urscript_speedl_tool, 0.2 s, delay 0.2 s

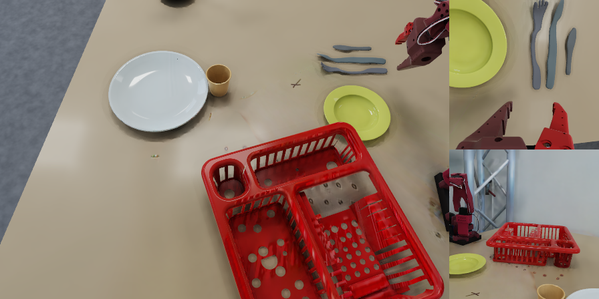R 325 485 436, -4 98 21, 4 -21 98, 44. Camera 568, 0 89 45, 100 0 0

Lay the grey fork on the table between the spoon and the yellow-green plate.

halt
